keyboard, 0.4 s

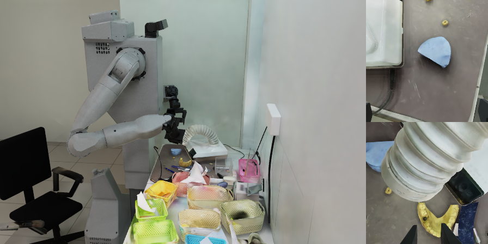R -19 742 1709, 28 78 56, 92 -5 -39, 20. L -41 725 1961, 11 78 -61, -98 0 -18, 89. Camera 883, 0 34 94, 100 0 0

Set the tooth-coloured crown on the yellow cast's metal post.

R> a20 f33 w28 i5 e5 l2 x1
